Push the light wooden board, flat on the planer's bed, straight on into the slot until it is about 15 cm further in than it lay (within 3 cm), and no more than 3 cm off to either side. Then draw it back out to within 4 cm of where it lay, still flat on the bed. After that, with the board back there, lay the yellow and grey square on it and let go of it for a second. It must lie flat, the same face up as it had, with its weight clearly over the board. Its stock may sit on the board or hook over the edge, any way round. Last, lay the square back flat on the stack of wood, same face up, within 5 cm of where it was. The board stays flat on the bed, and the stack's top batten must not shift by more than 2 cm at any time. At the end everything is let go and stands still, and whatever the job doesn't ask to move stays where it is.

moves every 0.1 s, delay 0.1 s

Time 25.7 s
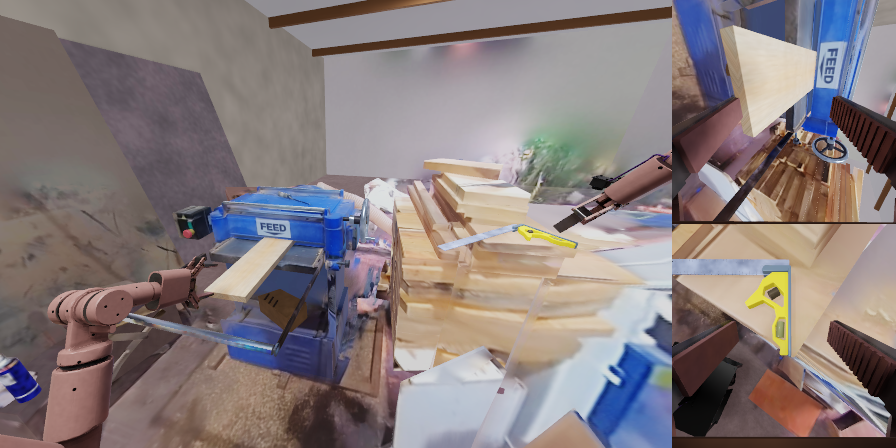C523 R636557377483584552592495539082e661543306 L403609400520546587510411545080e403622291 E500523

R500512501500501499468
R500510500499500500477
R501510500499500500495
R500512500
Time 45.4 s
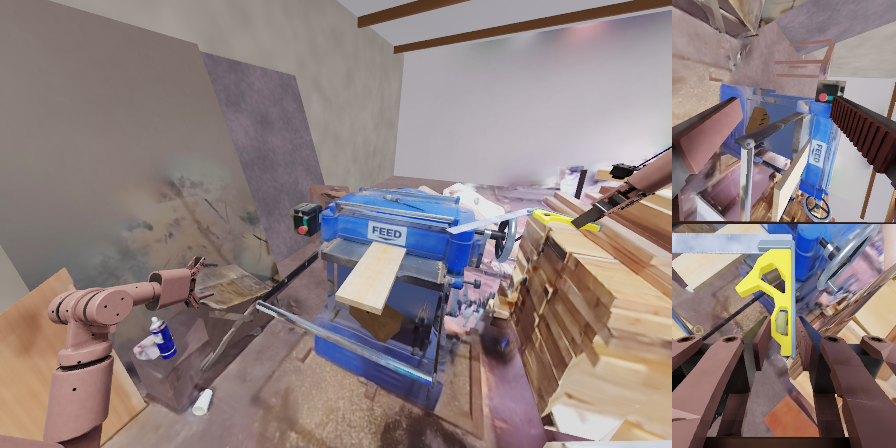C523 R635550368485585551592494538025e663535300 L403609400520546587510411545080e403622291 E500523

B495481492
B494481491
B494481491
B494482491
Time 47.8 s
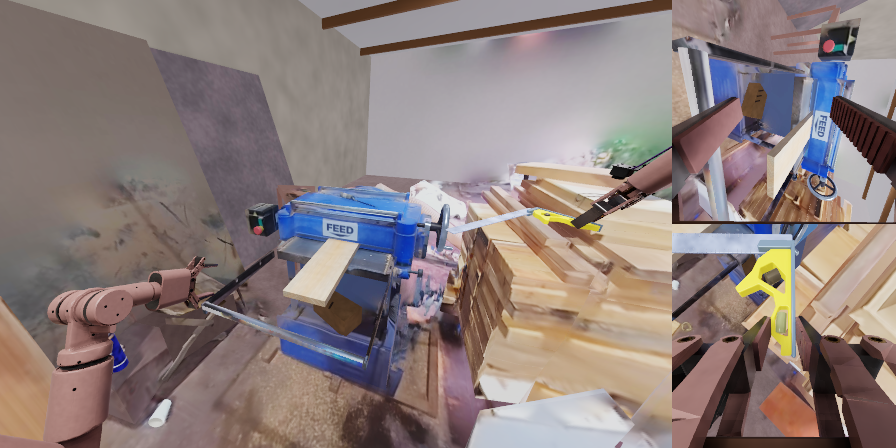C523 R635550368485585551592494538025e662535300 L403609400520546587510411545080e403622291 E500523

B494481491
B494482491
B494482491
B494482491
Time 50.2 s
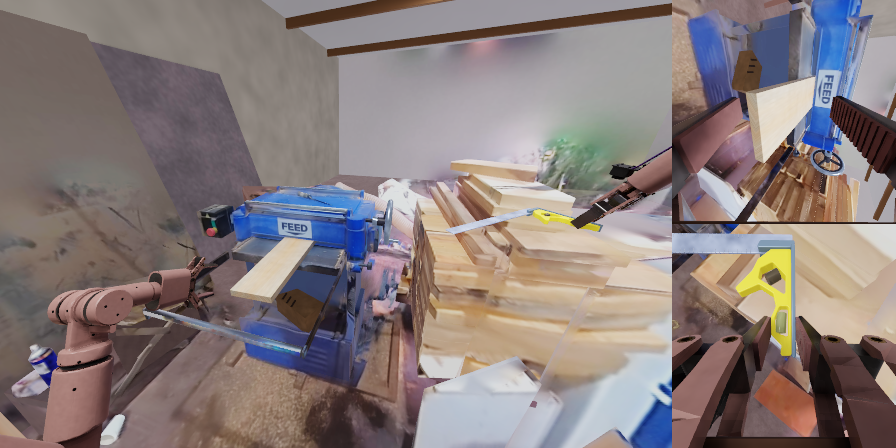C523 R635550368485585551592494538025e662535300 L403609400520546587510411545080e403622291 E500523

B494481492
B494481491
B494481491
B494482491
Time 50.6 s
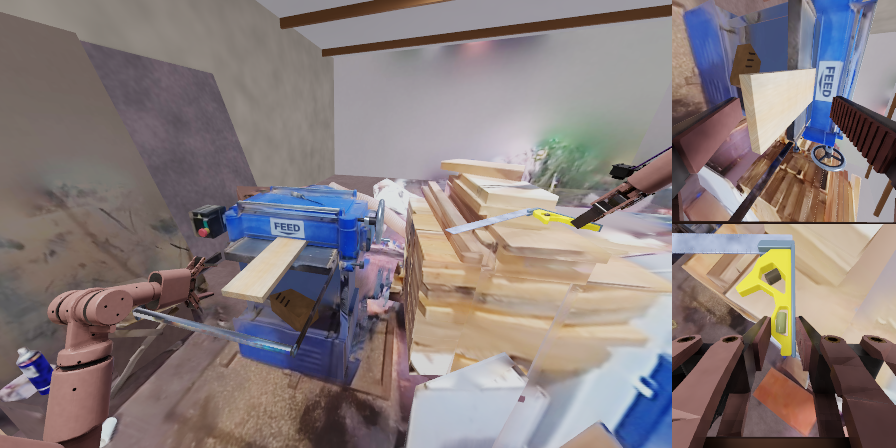C523 R635550368485585551592494538025e662535300 L403609400520546587510411545080e403622291 E500523

B494482491
B494482491
B495482491
B496486494
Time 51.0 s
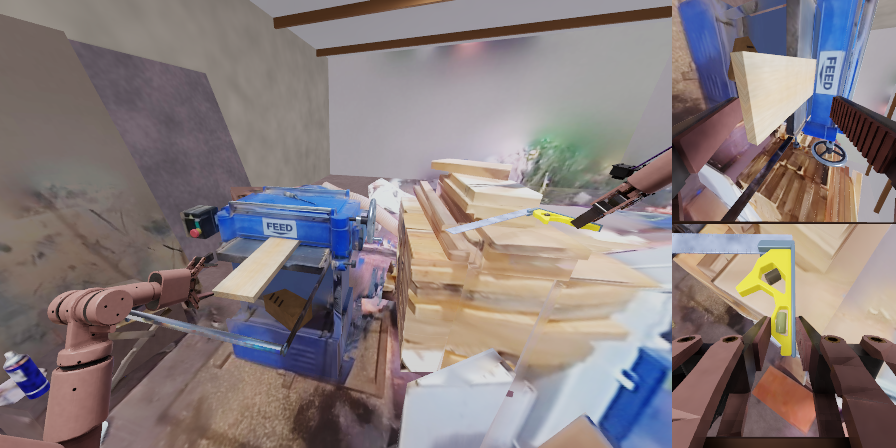C523 R635550368485585551592494538025e662535300 L403609400520546587510411545080e403622291 E500523

B497491496
B498495498
hold
hold
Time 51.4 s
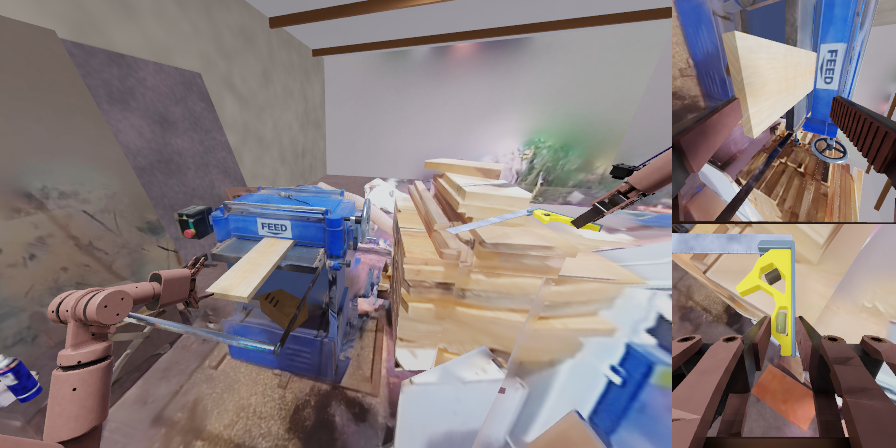C523 R635550368485585551592494538025e662535300 L403609400520546587510411545080e403622291 E500523

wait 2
R501505503
R502510506
R503509504
R503509504
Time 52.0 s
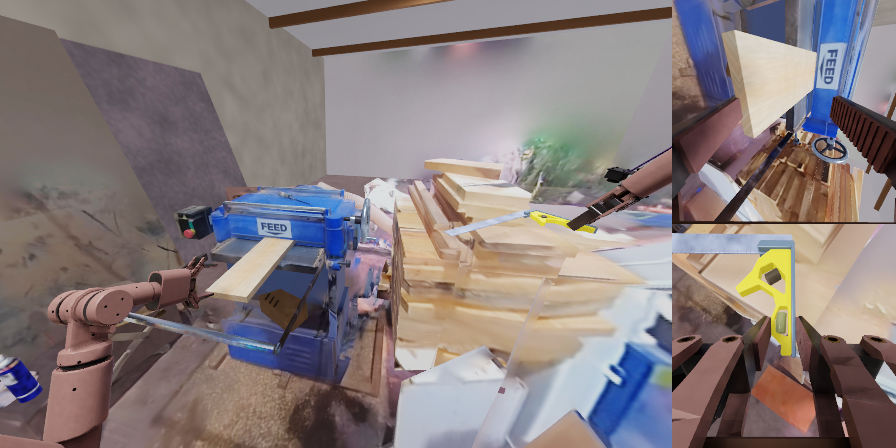C523 R635552370484585551592494538025e663536299 L403609400520546587510411545080e403622291 E500523

R503511506
R503512506
R502512506
R502512506
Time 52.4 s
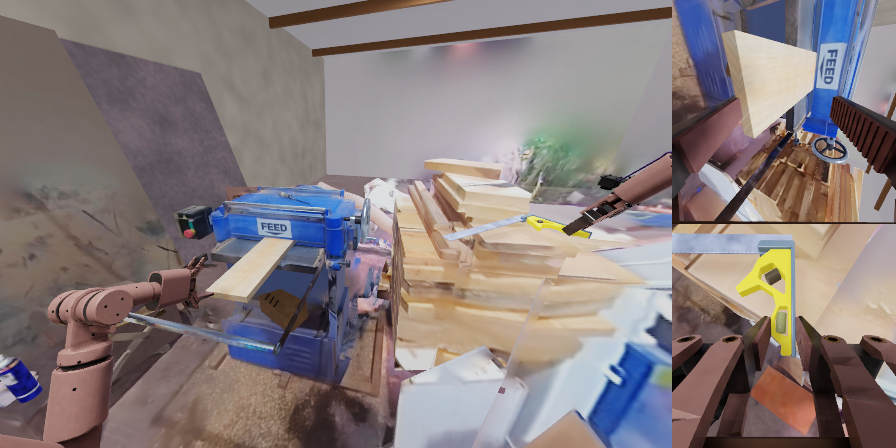C523 R635556372484585551592494538025e665537297 L403609400520546587510411545080e403622291 E500523

R503512506
R503511505
R502510504
R501508502
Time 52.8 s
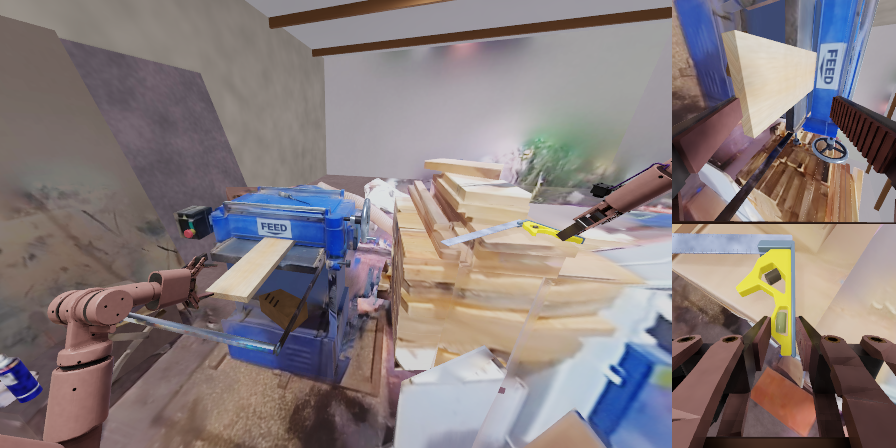C523 R636561375484585551592494538025e667539295 L403609400520546587510411545080e403622291 E500523

R501507500
R501506500
R501507500
R500504500500500500521
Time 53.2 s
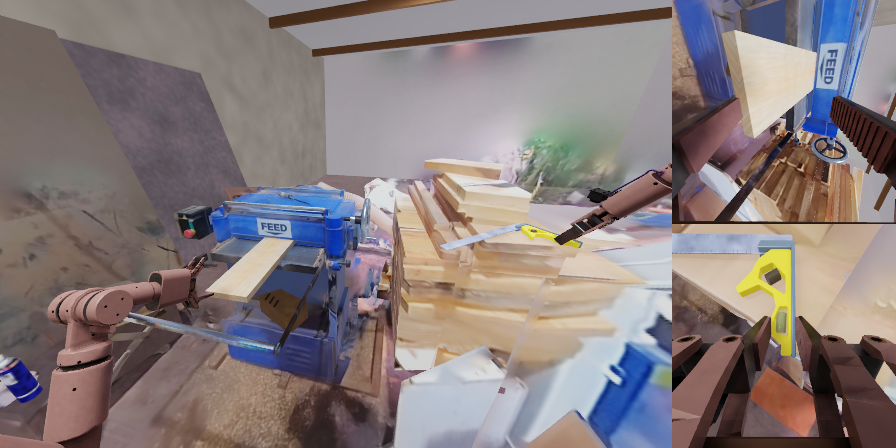C523 R637564375484585551592494538025e668539294 L403609400520546587510411545080e403622291 E500523

R500501499500500500521
R500500500500499500519
hold
hold
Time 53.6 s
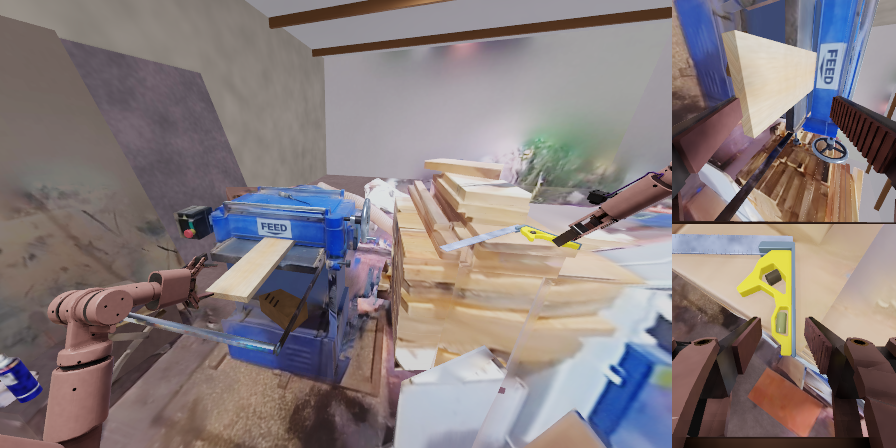C523 R637564375484584551592494538044e669539293 L403609400520546587510411545080e403622291 E500523

hold
hold
R500494499500500500537
R501488498500500500537
R500490499501500500525
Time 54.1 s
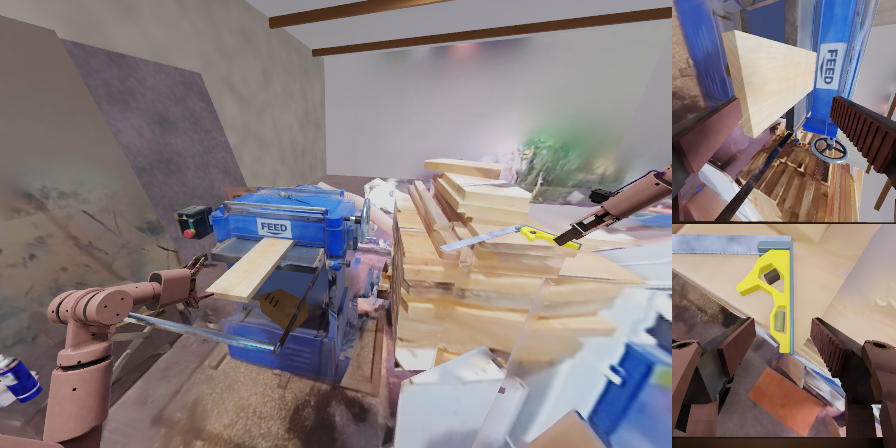C523 R637563375484585551592494538065e668539294 L403609400520546587510411545080e403622291 E500523

R499490499501500500507
R500488498
R500486498
R500491499
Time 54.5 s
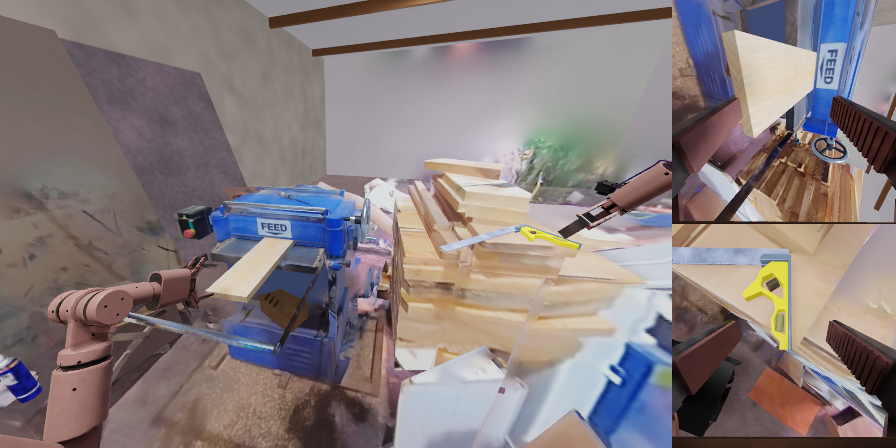C523 R637558374485584551592494538080e666538297 L403609400520546587510411545080e403622291 E500523

R499491499
R500488498
R500491499
R499497500
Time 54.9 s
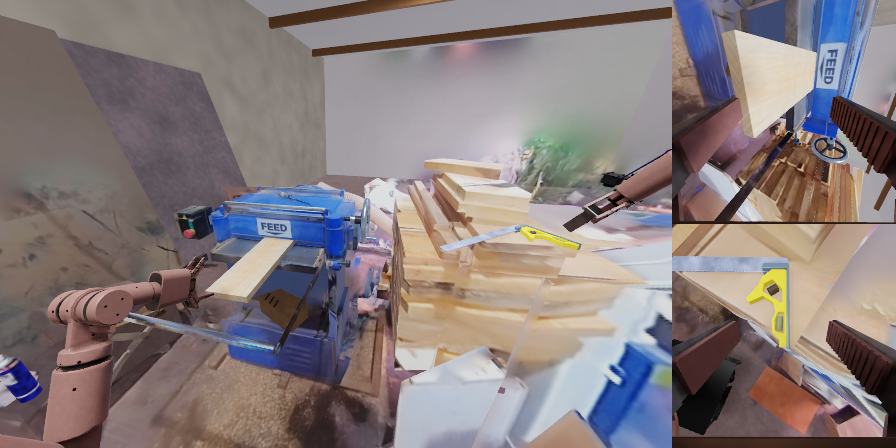C523 R638554373485584551592494538080e664537299 L403609400520546587510411545080e403622291 E500523

hold
hold
hold
hold
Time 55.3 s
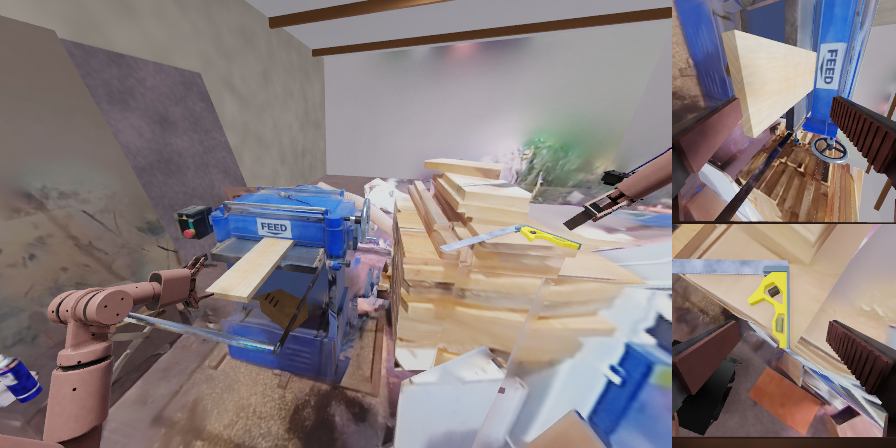C523 R637554373484584552592494538080e664537299 L403609400520546587510411545080e403622291 E500523

hold
hold
hold
hold
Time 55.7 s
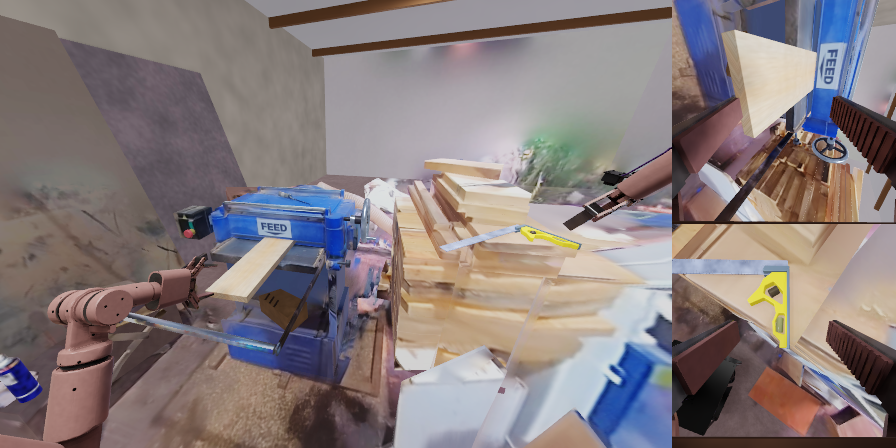C523 R637554373484584552592494538080e664537299 L403609400520546587510411545080e403622291 E500523

hold
hold
hold
hold
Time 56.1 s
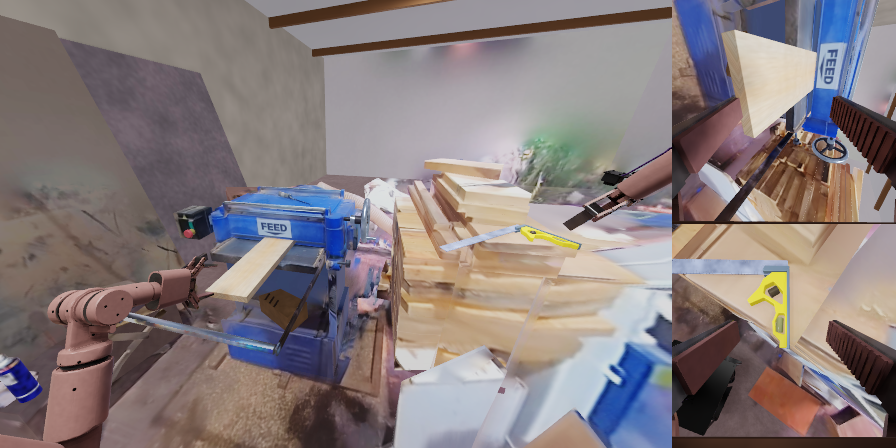C523 R637554373484584552592494538080e664537299 L403609400520546587510411545080e403622291 E500523

done
